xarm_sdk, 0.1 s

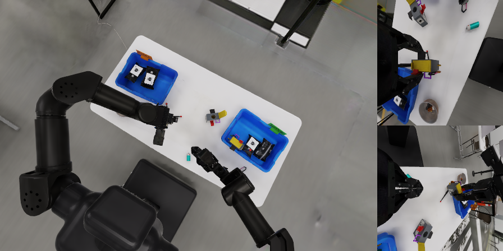R 349 -75 121, 15 69 -70, 98 -22 0, 0. L 419 136 132, 16 12 -98, -34 94 6, 71. Camera 292 -82 1152, 15 9 -98, 52 -85 0
right.set_servo_cartesian([348.8, -74.6, 120.8, -179.7, -45.3, 77.1])
right.set_gripper_position(0)
left.set_servo_cartesian([418.9, 136.4, 132.2, 176.8, 11.2, -160.5])
left.set_gripper_position(581)

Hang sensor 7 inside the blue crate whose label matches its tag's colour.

right.set_servo_cartesian([349.0, -74.8, 121.0, -179.7, -45.3, 77.0])
left.set_servo_cartesian([451.2, 158.8, 144.2, 176.5, 11.9, -163.0])
left.set_gripper_position(241)
